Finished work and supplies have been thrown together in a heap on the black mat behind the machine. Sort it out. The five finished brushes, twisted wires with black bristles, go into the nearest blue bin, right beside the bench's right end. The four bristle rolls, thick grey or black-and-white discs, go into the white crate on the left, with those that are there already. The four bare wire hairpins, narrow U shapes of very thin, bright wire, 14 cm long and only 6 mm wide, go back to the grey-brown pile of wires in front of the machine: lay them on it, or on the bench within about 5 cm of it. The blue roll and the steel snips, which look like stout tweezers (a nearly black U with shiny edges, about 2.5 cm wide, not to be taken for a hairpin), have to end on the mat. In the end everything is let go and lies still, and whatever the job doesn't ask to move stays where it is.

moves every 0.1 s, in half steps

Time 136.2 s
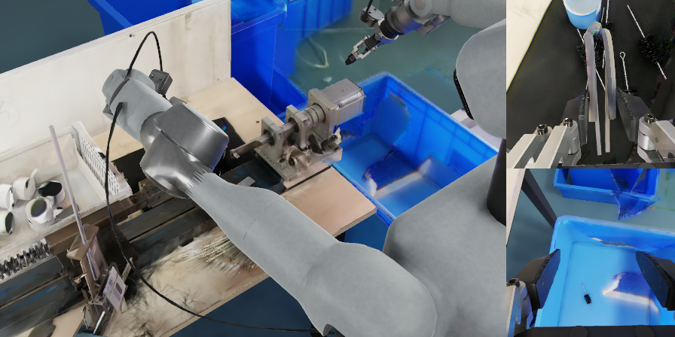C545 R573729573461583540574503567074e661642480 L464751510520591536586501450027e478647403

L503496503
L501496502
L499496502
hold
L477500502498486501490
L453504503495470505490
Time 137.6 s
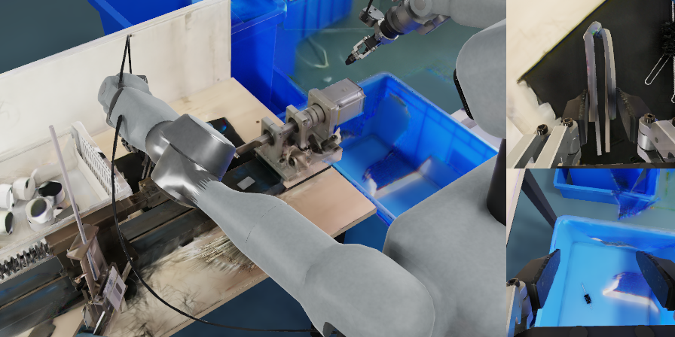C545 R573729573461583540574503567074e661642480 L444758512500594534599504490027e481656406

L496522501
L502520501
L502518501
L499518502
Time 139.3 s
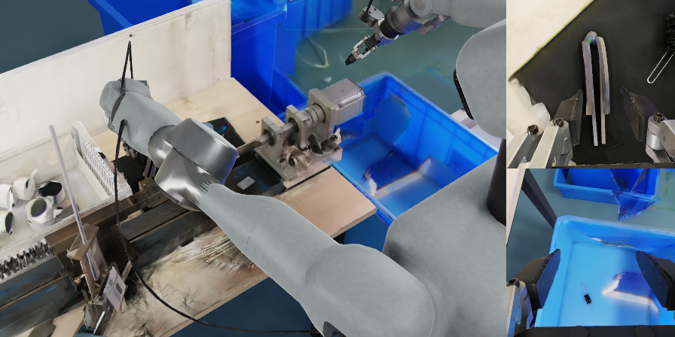C545 R573729573461583540574503567074e661642480 L444758511500594533599504490037e481656406

L490376497
L490380491
L478398475506488500512
L463408462510476503512
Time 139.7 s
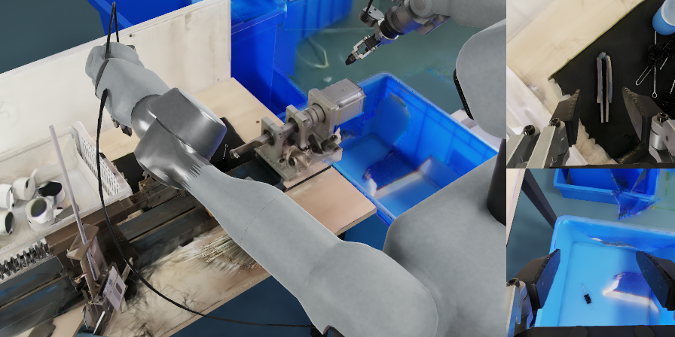C545 R573729573461583540574503567074e661642480 L440735510497593538600504497043e477637399

L451424438510472503521
L451428436512468503515
L453428433514468502522e480418415
L458426436515470500516e497418424
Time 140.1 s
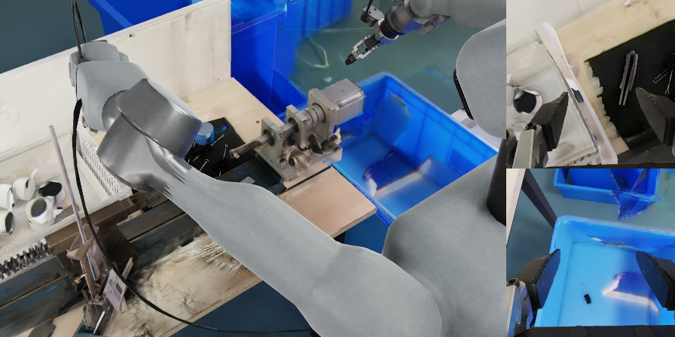C545 R573729573461583540574503567074e661642480 L428720498486588545598505521068e471621383

L469458456506482502510
L489488480
L507502498
hold
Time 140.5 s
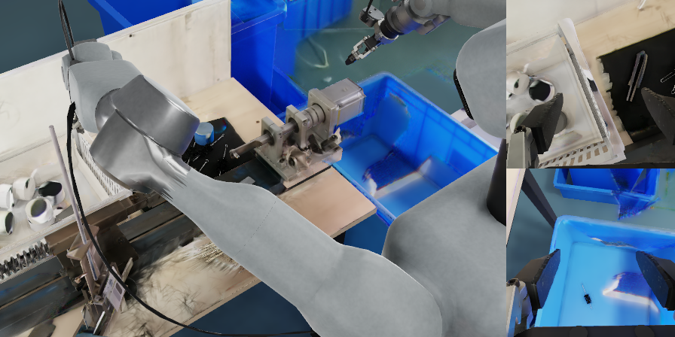C545 R573729573461583540574503567074e661642480 L425716494483588545596505527074e471616378

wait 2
R495496503e498500501
R478488512503502503500e486500506
R452476524507504504500e471502513
R429468530511508505500e455504519
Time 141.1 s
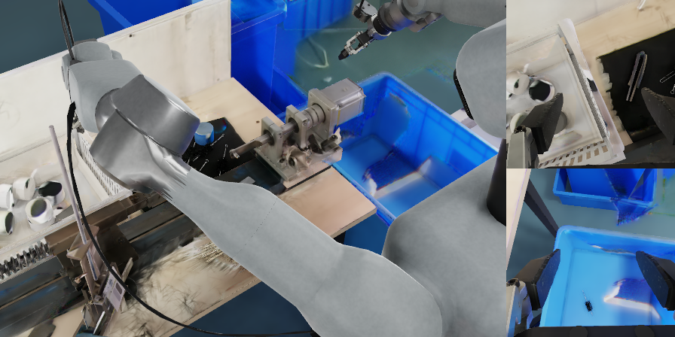C545 R566725576460580544576502565074e657642481 L425716494483588545596505527074e471616378

R405458533512510508500e442506521
R390456529512512510500e429510524
R377456523509516511500e419514523
R369466509505520512500e409520522
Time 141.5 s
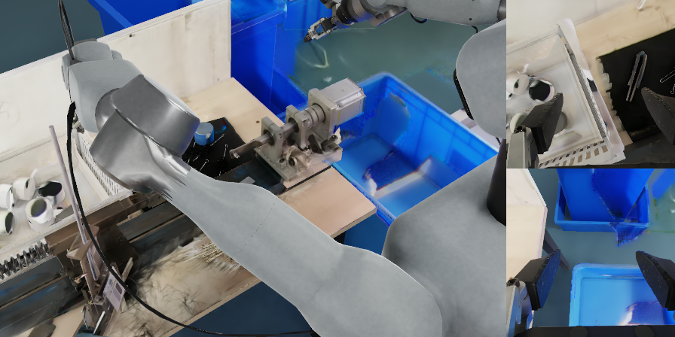C545 R543717582461574554583503556074e642644486 L425716494483588545596505526074e471616378

R365476493500522515500e401528518
R366492473494522515500e399534511
R372508453488524513500e396538506
R378528430481526509500e392544499
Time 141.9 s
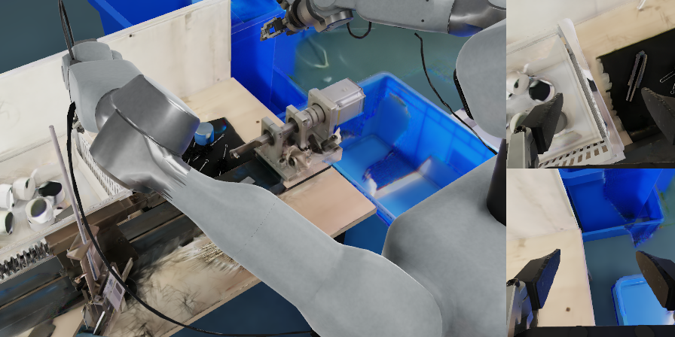C545 R517716574464574557591513540074e621651488 L425716494483588545596505526074e471616378

R387546406473526507500e394548491
R401560387467524505500e401550484
R416568372463522500500e407552478
R429572361459520497500e412550473
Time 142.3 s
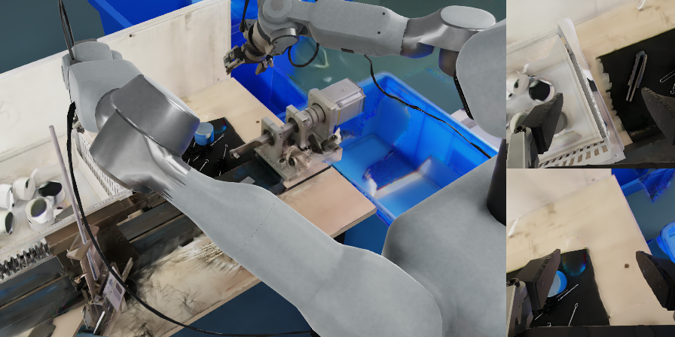C545 R497727549472586543596521520074e601661484 L425716494483588545596505526074e471616378

R440570352458518494500e421548469
R457564357460514493500e434544469
R465554367465510492500e446538470
R478542388471506492500e455530475
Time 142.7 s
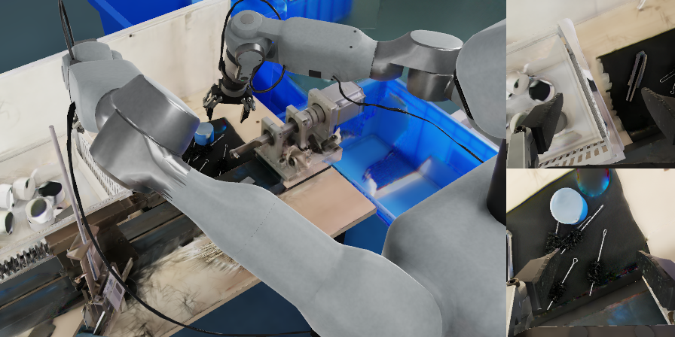C545 R488739521481596521598518506074e588669479 L425716494483588545596505526074e471616378

R485530413477504493500e468522481
R493518450487504496500e482512489
R497508482494502498500e493506496
R501504496
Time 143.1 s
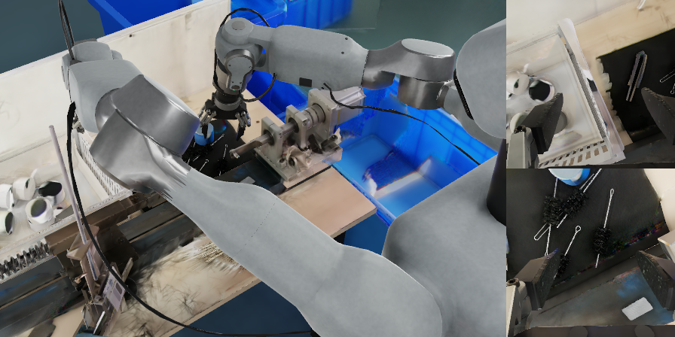C545 R487742512483598513599516503074e584671476 L425716494483588545596505526074e471616378

hold
hold
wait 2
R501522496498504501462
R502544492498508501462
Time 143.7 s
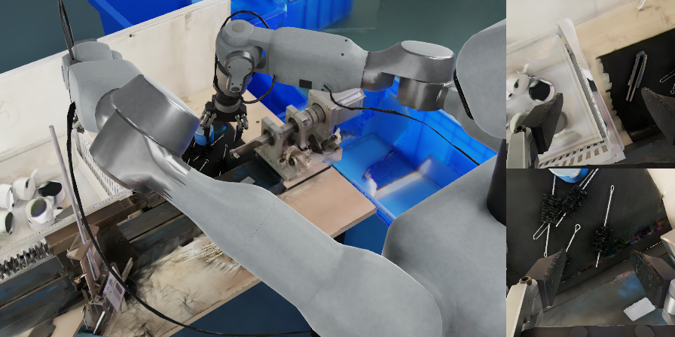C545 R487744511483598512599517500054e584672476 L425716494483588545596505526074e471616378

R505556491498508501473
R505556491497508503491
R503534497
R502528501
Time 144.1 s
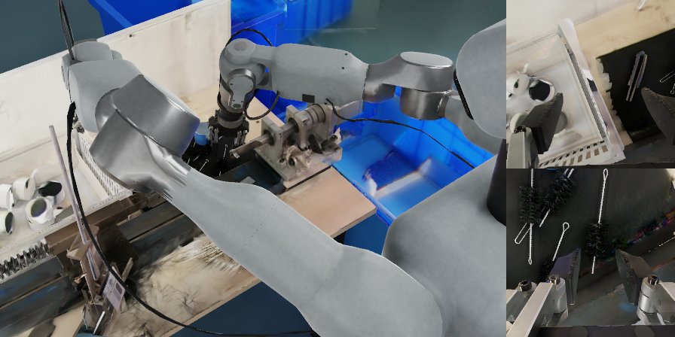C545 R487753510482598511598518496037e586678475 L425716494483588545596505526074e471616378

R495528505e491522487
R497534503e487526486
R495528496
R496520501
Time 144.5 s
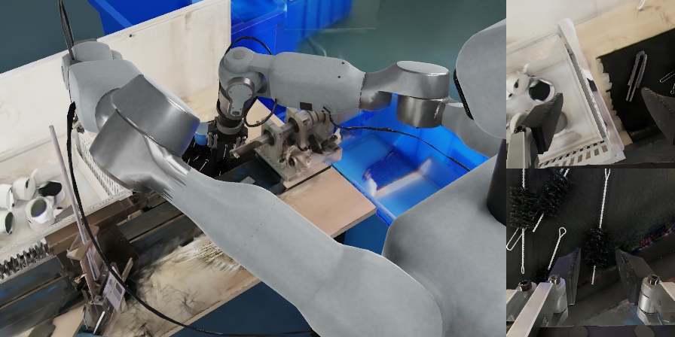C545 R487759510482598511598518496037e584681473 L425716494483588545596505526074e471616378

R497516503
R498516501
R498516501
R498514501
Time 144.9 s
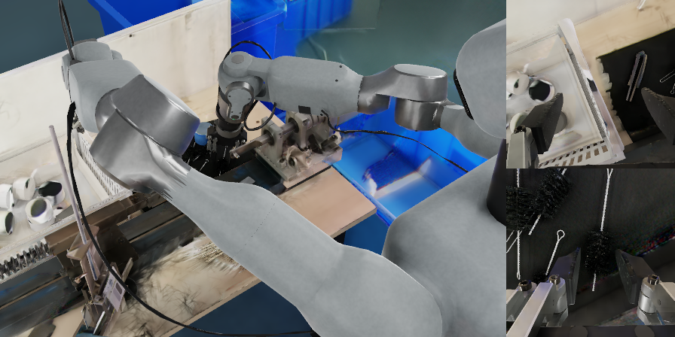C545 R486762510482598511598519496037e583682473 L425716494483588545596505526074e471616378

R499510502500500500463
R499510502500500500463
R498506499500498500476
R498504499500500500485
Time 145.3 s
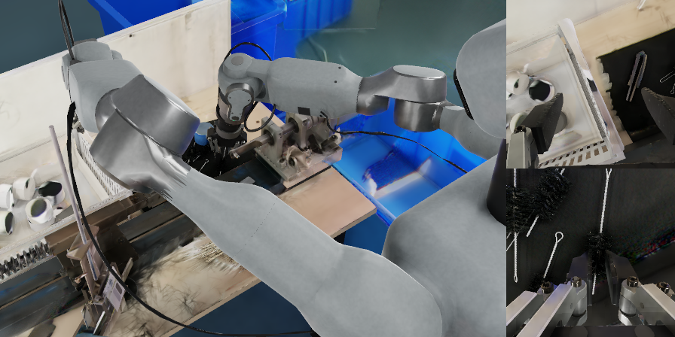C545 R486763511482598511598518496015e583682472 L425716494483588545596505526074e471616378

R498504499500500500485
R498504499500500500485
hold
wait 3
R500486500
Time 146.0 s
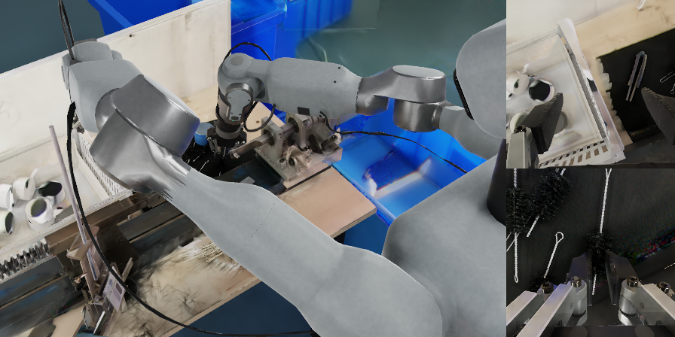C545 R486763511482598511598518496015e583682472 L425716494483588545596505526074e471616378

R500470500
R496448505502500501490
R495434511
R504424522505500505490
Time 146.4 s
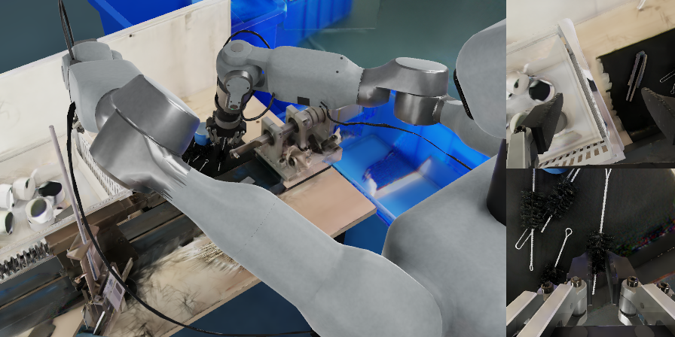C545 R486753511482598512598518496015e584678474 L425716494483588545596505526074e471616378

R514420533507500506490
R522418541507500506490
R518418538507500506490
R512450524
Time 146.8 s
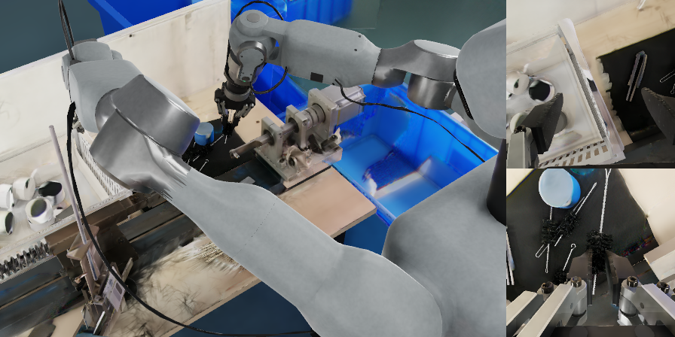C545 R491738519479597516598522496015e590673479 L425716494483588545596505526074e471616378

R500480506
R497498497
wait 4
R522500519
R544502537
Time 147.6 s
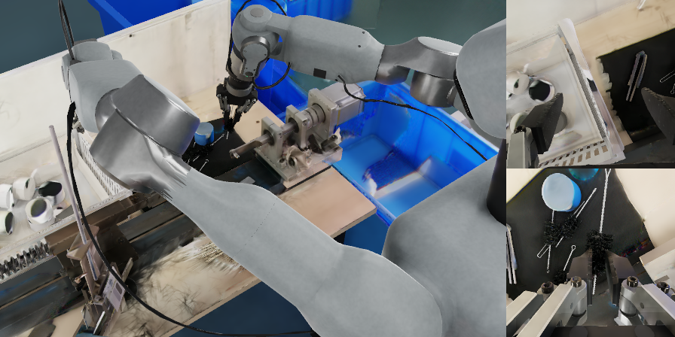C545 R493737521479596516598522497015e593673480 L425716494483588545596505526074e471616378

R558506554
R555510549
R551510546
R551510546
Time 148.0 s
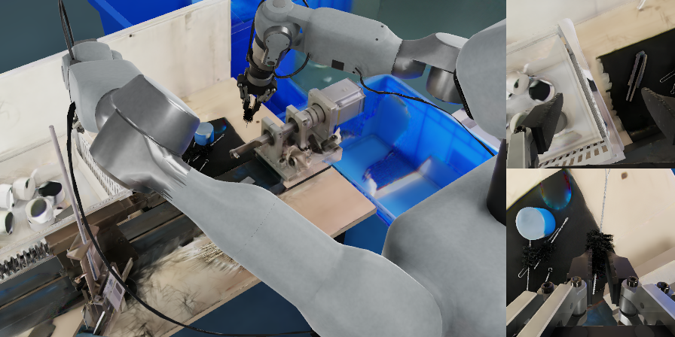C545 R504739531479596516598522497015e601673483 L425716494483588545596505526074e471616378

R553512546
R555514547
R555514547
R555514547500500500490
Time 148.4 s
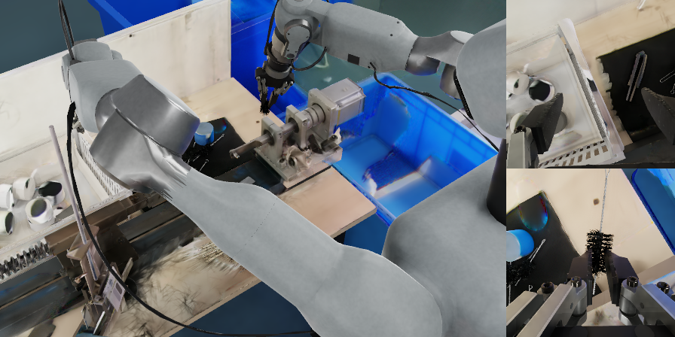C545 R515741540479596516598522498015e608673485 L425716494483588545596505526074e471616378

R557516547502498499490
R559516548503498497490
R560518546503498497490
R562518545503498497490
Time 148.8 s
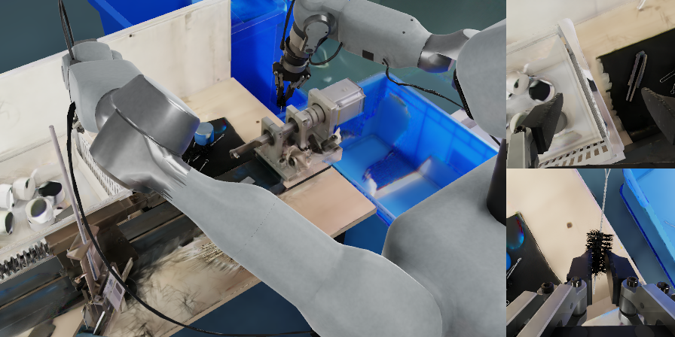C545 R525743549479596517598521501015e614674486 L425716494483588545596505526074e471616378

R565522543504498495490
R563522543503498497490
R562524538503498497490
R568526540503498497490
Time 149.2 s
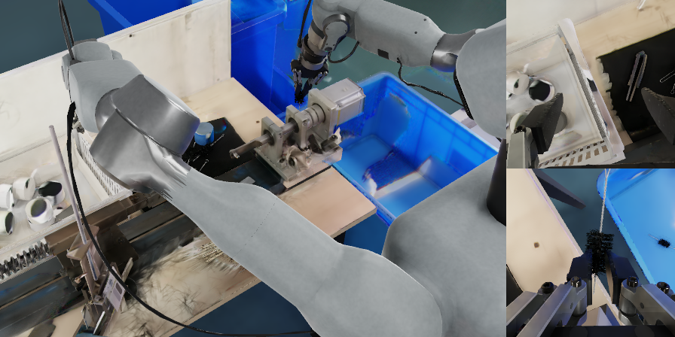C545 R537747557481596519598518504015e621674486 L425716494483588545596505526074e471616378

R565528533503496497490
R565528533503498497490e537492502
R565532529503498497490e536478504
R567530529504498495490
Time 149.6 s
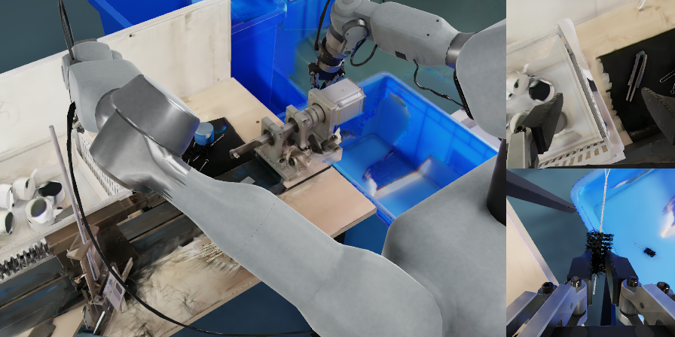C545 R549753563482596521598517507015e628672487 L425716494483588545596505526074e471616378

R570530526504496495490
R568532523504496495490
R571536520506498493490
R565540514504496495490
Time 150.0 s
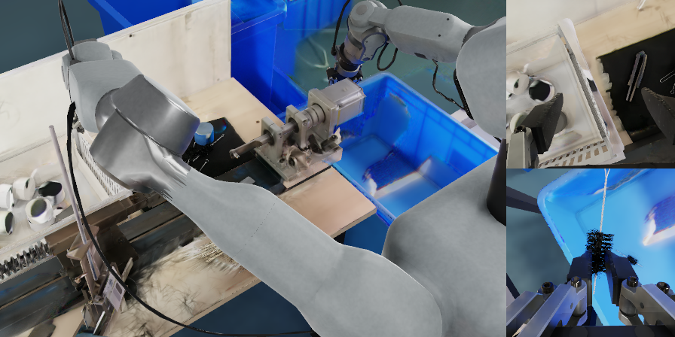C545 R562760567484596523598514510015e634666487 L425716494483588545596505526074e471616378

R558546508503496497490
R562546507504496495490e531510494
R558550500
R554556494503498497490
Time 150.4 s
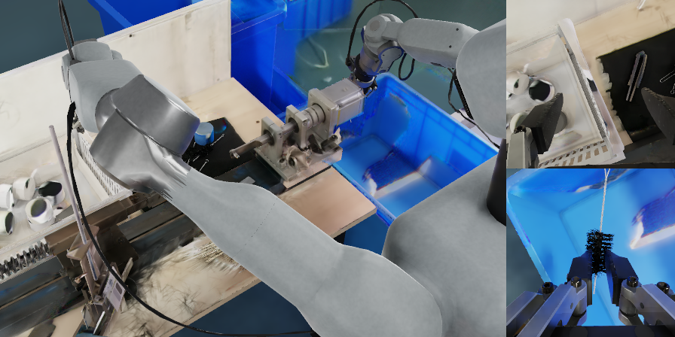C545 R573769568485596525598512513015e640668486 L425716494483588545596505526074e471616378

R552558492503496497490
R549558487501496496490
R547558486503496497490e518498497
R544560485503496497490e513496497
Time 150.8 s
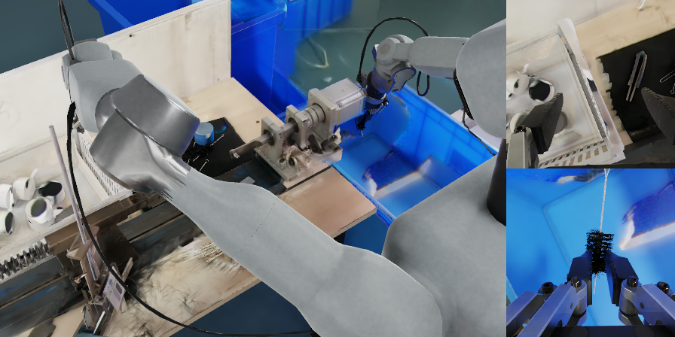C545 R582781566486595526598510517015e644670485 L425716494483588545596505526074e471616378

R546560484504496495490
R542560485503496497490
R540566476501496496490
R538564477504496495490
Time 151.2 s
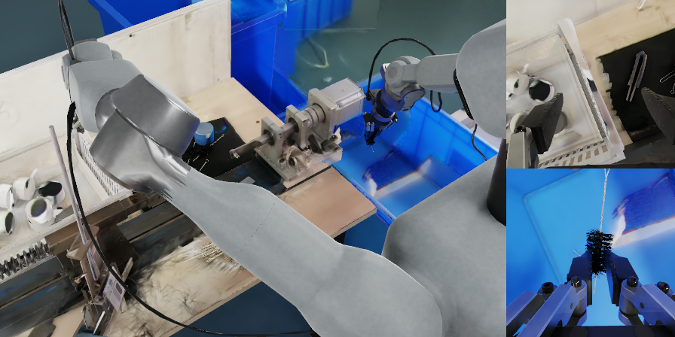C545 R589793563488595528598507520015e647672484 L425716494483588545596505526074e471616378

R534564476503496497490
R532566474501496496490e499514498
R534566476501496496490e494514498
R529566477503496497490
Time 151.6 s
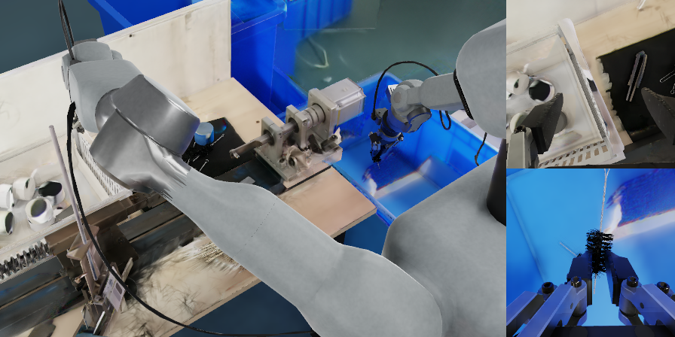C545 R594805558488595530597505523015e646676484 L425716494483588545596505526074e471616378

R529566477504496495490
R528568475504496495490
R521568477
R524570475503496497490
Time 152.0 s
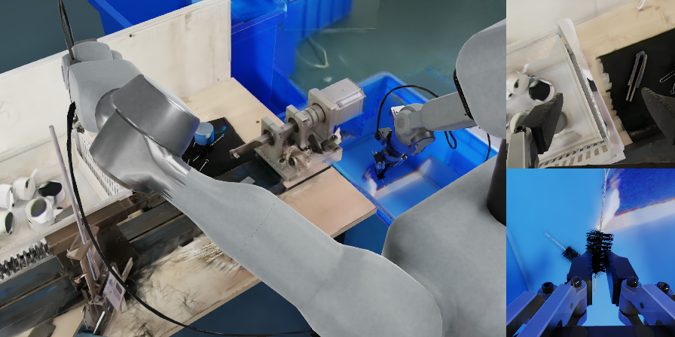C545 R599819554489594532597502525015e645683482 L425716494483588545596505526074e471616378

R522570479504496495490
R521570479503496497490
R518568482503496497490
R523570484504496495490
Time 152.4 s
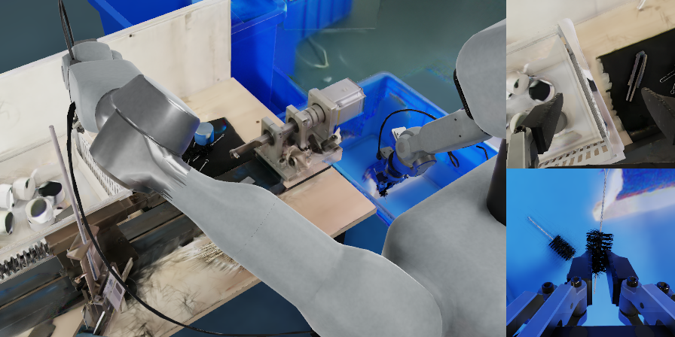C545 R601833550490594534596500528015e641691480 L425716494483588545596505526074e471616378

R515542492
R512538493
R508540500
R508544492501498498490
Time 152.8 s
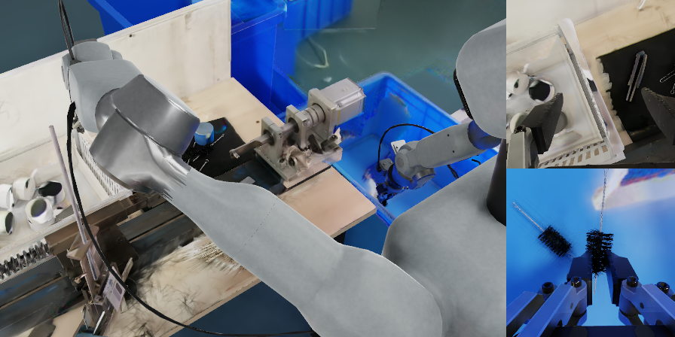C545 R602841547491594534595498530015e636698477 L425716494483588545596505526074e471616378

R509524498
R510518503
R506522502
R505524497
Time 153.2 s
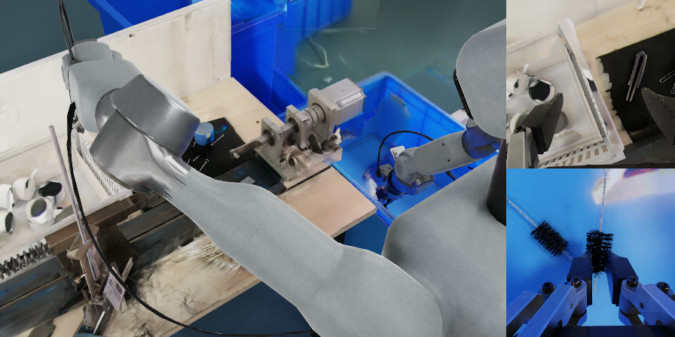C545 R603846547491594534595498530015e633702475 L425716494483588545596505526074e471616378

R506520500
R508516502
R504516499
R504516499
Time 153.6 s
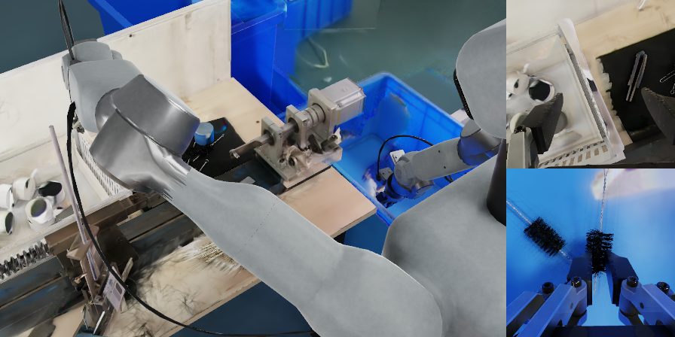C545 R603849547491594534595498530015e630706472 L425716494483588545596505526074e471616378

R504514499
R506508502
R504504501
hold
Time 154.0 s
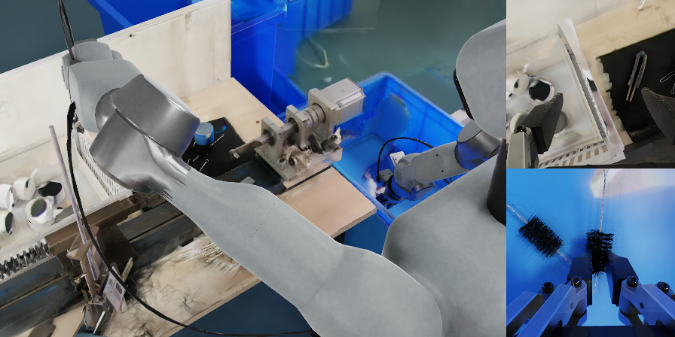C545 R604850547492594534595497530015e629708471 L425716494483588545596505526074e471616378

hold
hold
hold
R500500500500500500522
R500498500500500500522
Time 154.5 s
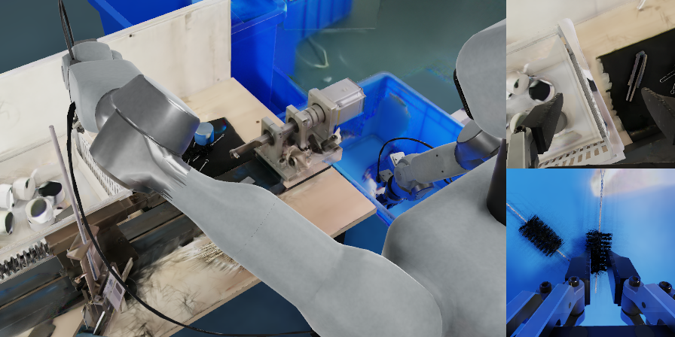C545 R604851547492594534595498530024e629707471 L425716494483588545596505526074e471616378

R500490500500500500517
R502484501500500500505
R500440506
R496402505
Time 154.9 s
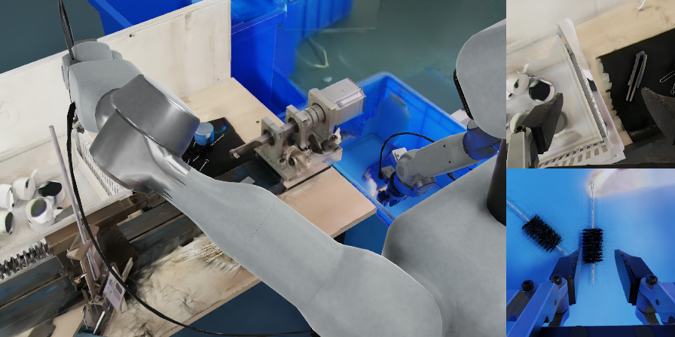C545 R606843547493594534596497529035e635700475 L425716494483588545596505526074e471616378

R478384510503496503500
R460388508503492505500
R456392510502488507508
R464390519504486507508
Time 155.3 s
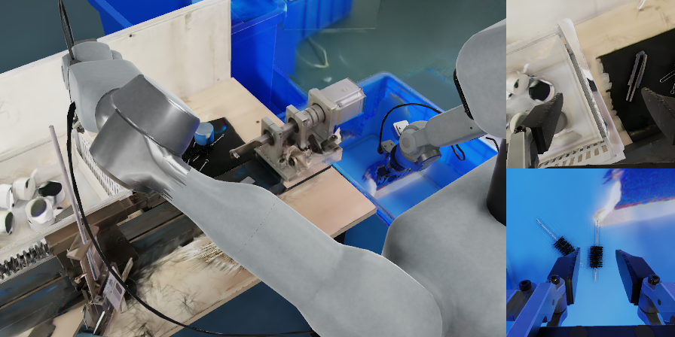C545 R600821551488592536594499535039e648682481 L425716494483588545596505526074e471616378

R467390522505486505509
R464392523505486505505
R461392526507486506507
R466392526507488506505
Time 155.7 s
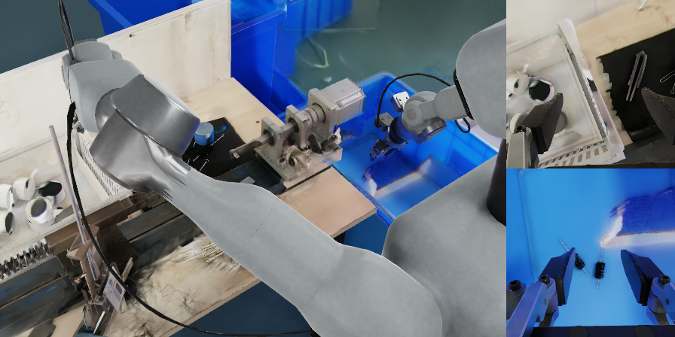C545 R594799556481591538590500543048e655670482 L425716494483588545596505526074e471616378

R464392525505488505508
R463390527505488505506
R463388529507488506507
R465388528507488506505
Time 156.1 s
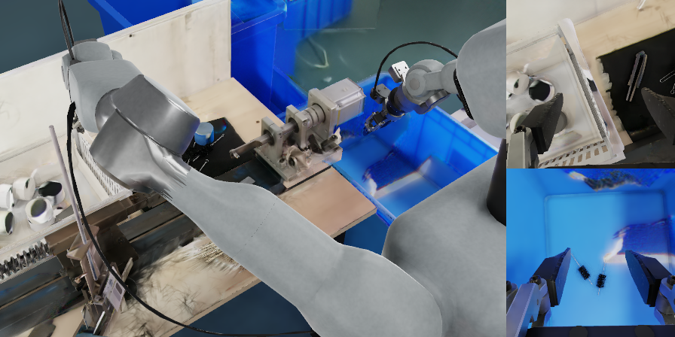C545 R588778561475589539586502551056e660661481 L425716494483588545596505526074e471616378

R463388527507488506507
R465388529507488506506
R465388529507488506508
R467388530507488506505
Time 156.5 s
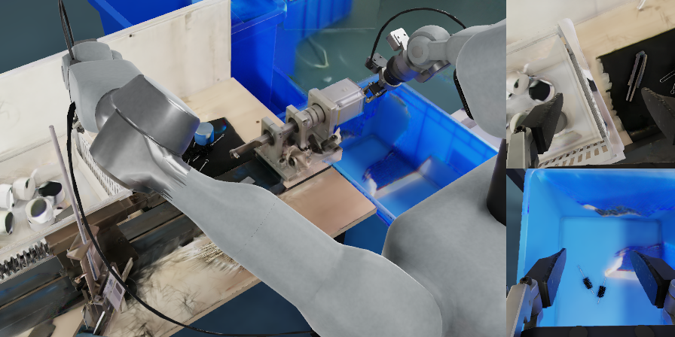C545 R581757566469587539581503559064e663653480 L425716494483588545596505526074e471616378

R467388530507488506507e496448499
R468388531507488506505e492442500
R472388532507488504507
R472390534507488504505
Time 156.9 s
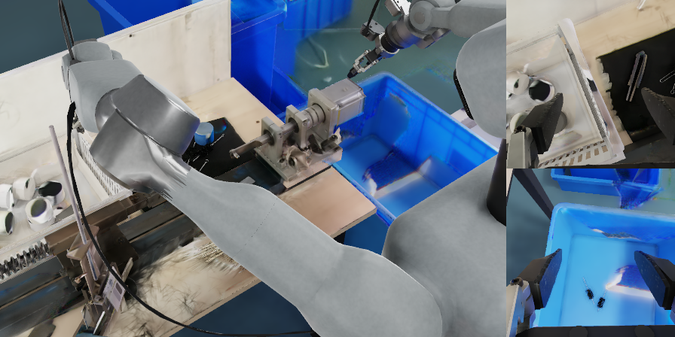C545 R574735571461584538575504566072e662645480 L425716494483588545596505526074e471616378

R483432522505494504500
R497474512e494482498
R504500501e496488499
hold
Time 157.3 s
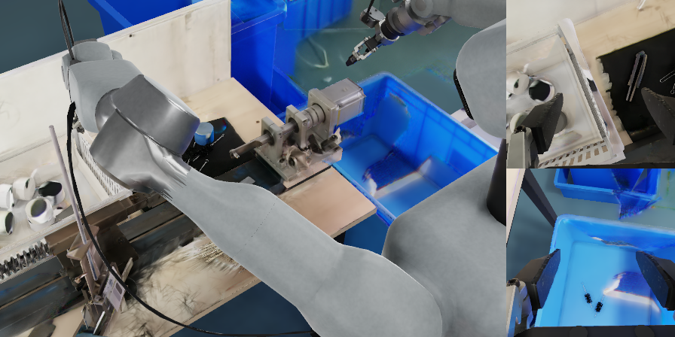C545 R573729573460583539574504567074e661642480 L425716494483588545596505526074e471616378

R496496499
hold
hold
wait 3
R486496504e493500504
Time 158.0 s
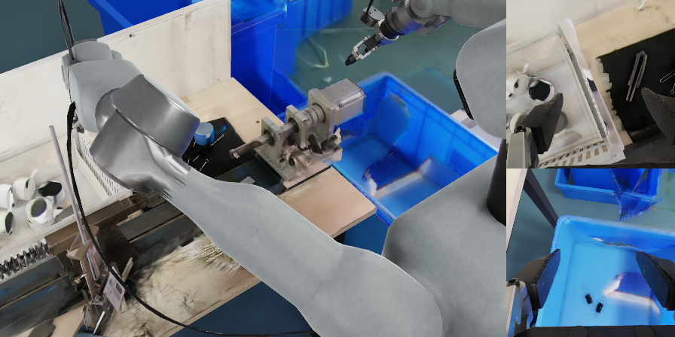C545 R572729573460583540574504567074e660642480 L425716494483588545596505526074e471616378

R447486510507502506500e476504512
R392472515513502514500e453508520
R342468507513504520500e430518528
R304466494511508526500e408530532
